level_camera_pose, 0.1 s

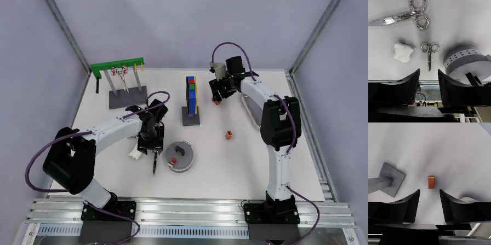R 162 786 630, -38 79 48, 81 2 59, 56. L -138 790 341, 1 99 12, 100 -1 -1, 49. Camera 854, -1 85 52, 100 1 0
R540697408462579548581502559056 L466697335501599512600499499049

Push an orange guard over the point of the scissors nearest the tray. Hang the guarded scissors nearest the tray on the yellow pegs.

R540697410461577551580500561056 L465698334500600509600500499048
